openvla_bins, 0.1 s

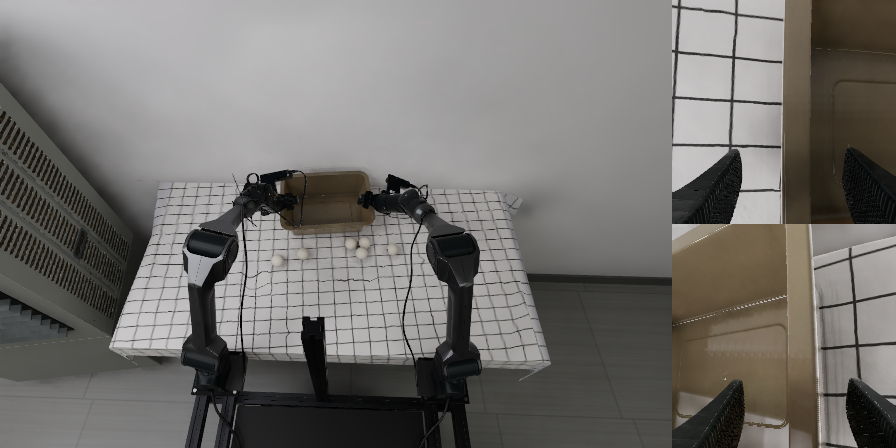R 108 -70 1207, -47 -5 88, 85 23 47, 56. L -177 -55 1191, 14 13 98, 97 -19 -12, 56. Camera 1053, 1 -55 -84

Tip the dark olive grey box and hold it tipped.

127 128 129 128 128 128 130 128 128 129 128 128 128 131
